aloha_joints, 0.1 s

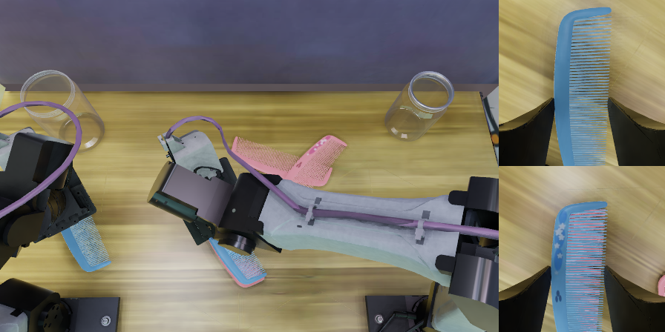R joints 69 104 68 -28 17 35, 171 52 54, 42 28 -86, 51 -86 -3, 52. L joints -18 53 29 -45 -22 -43, 175 296 57, 43 25 -87, 49 -87 0, 53. Camera 2 -1 717, 36 -1 -93, -1 -100 1
[-0.310, 0.918, 0.500, -0.780, -0.376, -0.748, 0.61, 1.205, 1.822, 1.195, -0.494, 0.300, 0.607, 0.60]

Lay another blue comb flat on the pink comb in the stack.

[-0.310, 0.918, 0.500, -0.780, -0.376, -0.748, 0.49, 1.214, 1.880, 1.188, -0.453, 0.320, 0.639, 0.48]
